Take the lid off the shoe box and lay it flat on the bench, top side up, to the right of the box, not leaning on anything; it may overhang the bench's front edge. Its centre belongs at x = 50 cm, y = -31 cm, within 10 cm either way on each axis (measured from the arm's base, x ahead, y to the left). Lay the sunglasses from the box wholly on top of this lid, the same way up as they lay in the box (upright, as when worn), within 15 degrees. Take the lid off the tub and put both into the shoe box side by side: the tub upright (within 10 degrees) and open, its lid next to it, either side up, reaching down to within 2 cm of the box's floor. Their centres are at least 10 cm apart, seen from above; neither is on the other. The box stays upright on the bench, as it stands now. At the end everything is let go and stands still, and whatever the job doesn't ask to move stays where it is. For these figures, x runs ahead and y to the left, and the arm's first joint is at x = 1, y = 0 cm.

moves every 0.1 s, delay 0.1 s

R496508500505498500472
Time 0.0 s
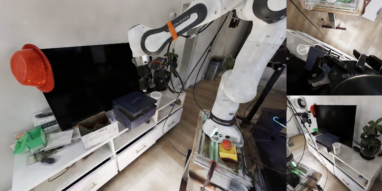C532 R512591401524597496464505407088e605483380

R492516500509496500472
R486528499517493501474
R481538497522491501484
R479544496525490501494
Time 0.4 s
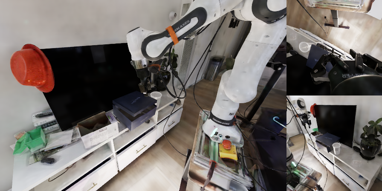C532 R510597401524597509470516406060e602483380

R477546495525490501500
R476545497525490502500
R474545498525490502500
R474544499525490502500
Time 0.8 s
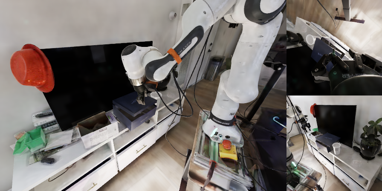C532 R505610400521590537481541411060e592486381

R472544498525490502500
R470544497524490502500
R468543497525490502500
R469542499526491502500
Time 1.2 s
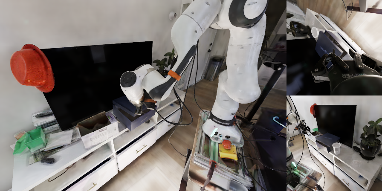C532 R499623399513579560491562422060e578493381

R469541500527491502500
R472540504527491502500
R474538508527491502500
R479526508520495502500
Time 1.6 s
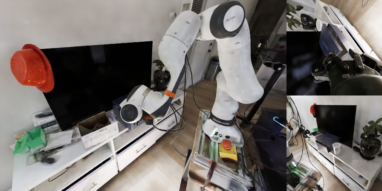C532 R494636399505561579499579439060e563503378

R482522510519495502500
R483517511519495503500
R484515512519494503500
R487511508514496503500
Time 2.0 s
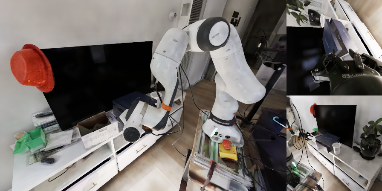C532 R491643402499547588502588453060e554513374

R488509506513496502500
R488506506512497502500
R488504506511497503500
R489505506511497503500
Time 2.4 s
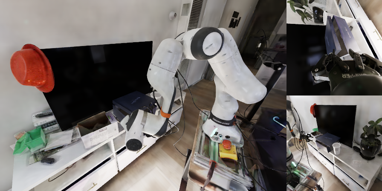C532 R490647403496539592503592461060e550519371

R490505505510497503500
R491505505510497503500
R491505504510497503500
R491502504509497502500
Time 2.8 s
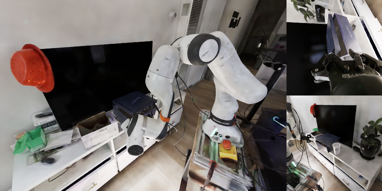C532 R490650405494533594504594467060e548523369

R491500502507498502500
R491497502505499502500
R492495501504499503500
R492494501504499503500
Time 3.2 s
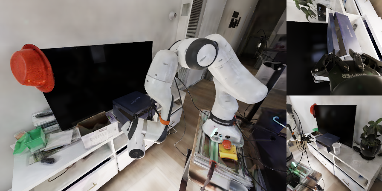C532 R489651405493531595504595469060e546526367

R493494501504499503500
R495496501503499502500
R497499500
hold
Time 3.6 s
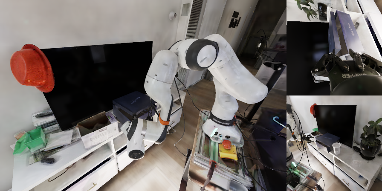C532 R488650405491528596503596472060e546526367

hold
hold
hold
hold
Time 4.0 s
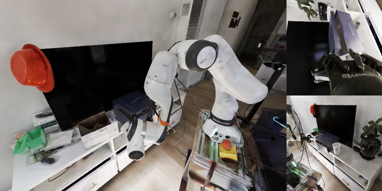C532 R487650405491527596502596473060e546527366

hold
R499498505
R498497509
R497497516
R497497522
R498498517
R499500518497501499500
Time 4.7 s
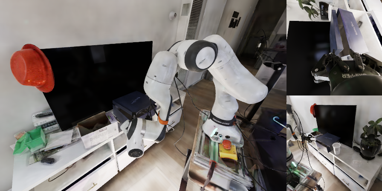C532 R486648410491524597502597476060e546527367

R499502516496501499500
R499502516496500499500
R499503514496500499500
R499503513496500499500
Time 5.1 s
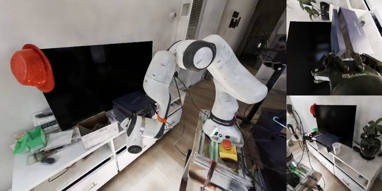C532 R486648415492524597501597476060e546527369

R499503511495500499500
R499503510495499498500
R500503510495499498500
R500502509495499498500
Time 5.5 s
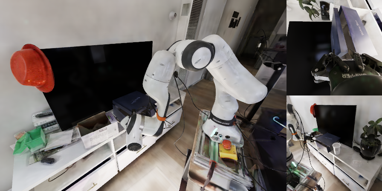C532 R485648418492524597501597476060e545527370

R501502506495500498500
R502502504495500498500
R502502502496499498500
R501502501496499498500
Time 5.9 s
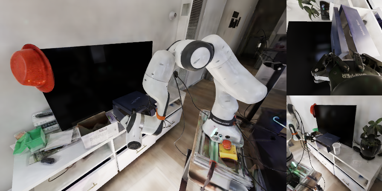C532 R485648419492524597501597476060e545527371

R501502501496499498500
R502502501496499498500
R502501501496499498500
R502499502497500498500
R503498501
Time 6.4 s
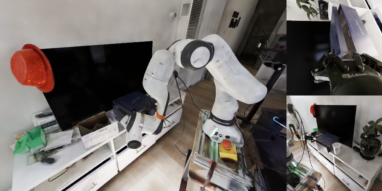C532 R485649420492527596501596473060e546526371

R502498500
R502499498
R501500498
R501501498
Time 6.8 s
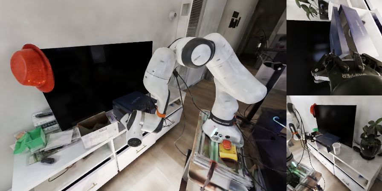C532 R486649420492528596502596472060e546525372

R500501498
hold
hold
hold
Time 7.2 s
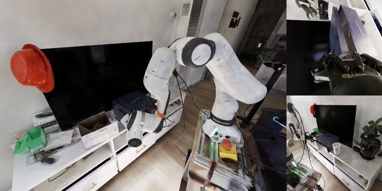C532 R486649419491528596503596472060e546525372

hold
R500500500506501501490
R500499499511501501490
R499498498517501502460
R498498494520501503460
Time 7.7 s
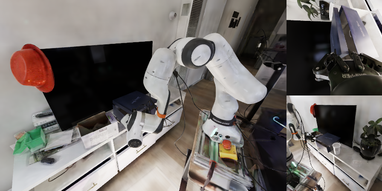C532 R487648420492523597503597477049e545527371

R496500494517500503460
R495501496512500504461
R495495498509500504469
R495489499507501504470
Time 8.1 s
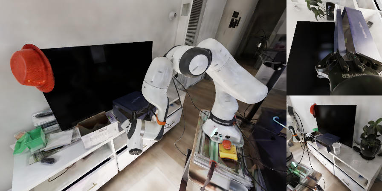C532 R487648419492512599504599488030e543532367

R496480498508501504470
R498474498509501504490
R500467497511500503490
R501463496511500503490
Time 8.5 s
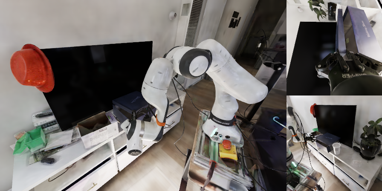C532 R486645418492509599503600492030e543533367

R501467497510500503490
R502473498508501503490
R503479500506501502490
R504482500506501502490
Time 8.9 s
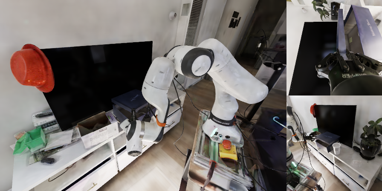C532 R485641417491505600501600495029e544532365

R504484501506501501490
R504484500506501501490
R503487499504500501490
R502491498
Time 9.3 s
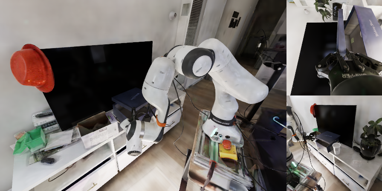C532 R486638418492501600501600499029e544531364

R502495499
R501498500
hold
R500502502
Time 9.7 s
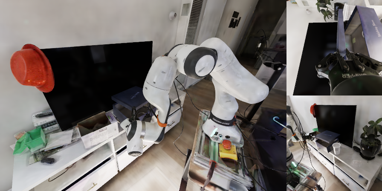C532 R486636417492500600501600500029e545530363

R500502501
R500502501
R500502500
R500502500
R511502507500501501490
R523502513500502500490
R534501520501504500490
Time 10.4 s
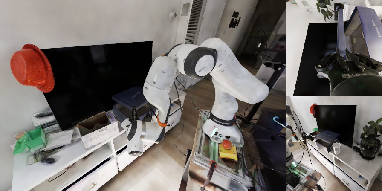C532 R488637418492499600500600501029e545530363

R541500525501504500490
R540498525500504500490
R541497525500504500490
R541497524500504499490
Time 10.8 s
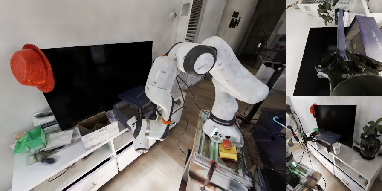C532 R500637426496497600500600503029e545528365

R541498523499504499490
R542499523499504500490
R542500524499504500490
R543500525499504500490
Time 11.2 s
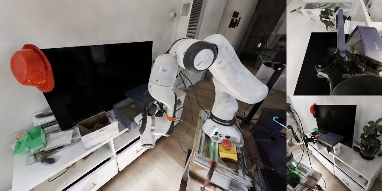C532 R513636433500495600501600505029e546525368

R533501519498503500490
R533502519497503500490
R534503520497503500490
R538503523497504500490
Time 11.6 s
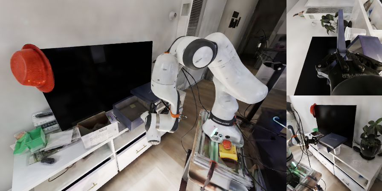C532 R524636439504493600502600507029e547524370

R530503520497503500490
R531503522498503500490
R531503523498502500490
R532504525498502500490
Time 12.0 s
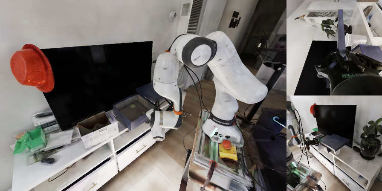C532 R534635445508492599503600507029e548522373

R533504528497502500490
R533504531497501500490
R533504533497501501490
R524504525497500501490
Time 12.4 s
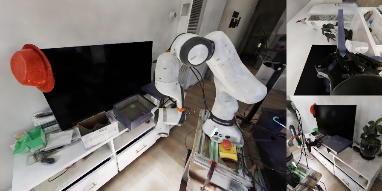C532 R546635453511491599503600508029e548522376

R524505525497500501490
R525505526497500500490
R529505530497500500490
R522505524497500500490
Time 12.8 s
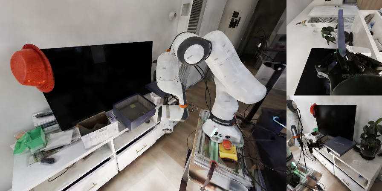C532 R554635460512491599503600509029e548522380

R525506525497501500490
R526506527497501500490
R530507531
R524507525
